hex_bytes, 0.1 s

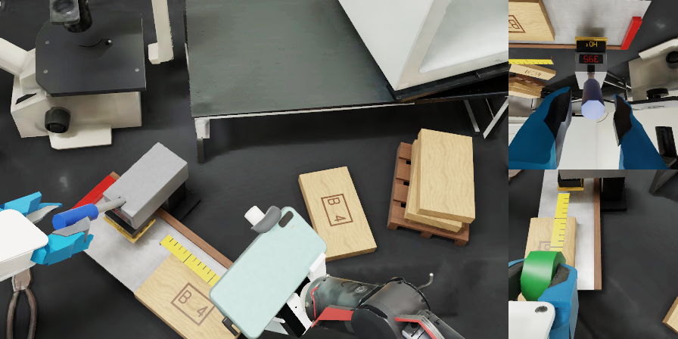R 17 782 265, -51 76 41, 63 0 78, 31. L -214 713 345, 43 67 61, -81 0 58, 40. Camera 918, 5 85 52, 100 -6 0

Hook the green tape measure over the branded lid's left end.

7B87BB86880B80D7FACD0800800800800800800AB4
